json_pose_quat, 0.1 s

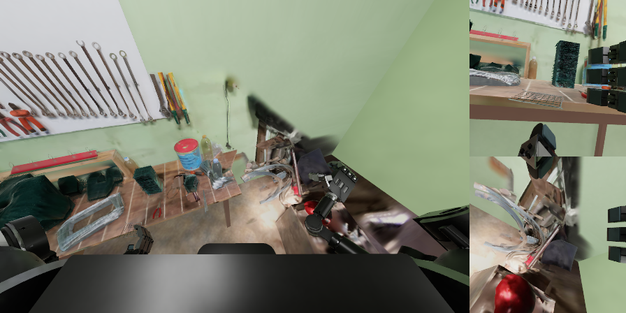R 524 -480 235, 61 20 -77, -20 98 10, 114, tips -112 -40 144, -161 -173 131, -136 -196 131, -109 -214 122. L 251 563 9, 76 63 -18, 57 -49 66, 79, tips -112 54 138, -132 141 136, -108 163 138, -83 181 130. Base. Camera 40 2 837, 73 1 -68, 0 -100 -1
{"right": {"position": [0.524, -0.480, 0.235], "rotation": [0.332, -0.077, 0.937, 0.078], "gripper": 0.114, "thumb": [-0.112, -0.040, 0.144], "index": [-0.161, -0.173, 0.131], "middle": [-0.136, -0.196, 0.131], "ring": [-0.109, -0.214, 0.122]}, "left": {"position": [0.251, 0.563, 0.009], "rotation": [0.014, 0.582, 0.503, 0.639], "gripper": 0.079, "thumb": [-0.112, 0.054, 0.138], "index": [-0.132, 0.141, 0.136], "middle": [-0.108, 0.163, 0.138], "ring": [-0.083, 0.181, 0.130]}, "base": [0.000, 0.000, 0.000]}

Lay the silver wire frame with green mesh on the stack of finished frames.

{"right": {"middle": [-0.137, -0.196, 0.131], "ring": [-0.109, -0.214, 0.123]}, "left": {"position": [0.253, 0.564, 0.010], "rotation": [0.014, 0.579, 0.504, 0.640], "gripper": 0.078, "thumb": [-0.112, 0.054, 0.139], "middle": [-0.109, 0.163, 0.137]}}
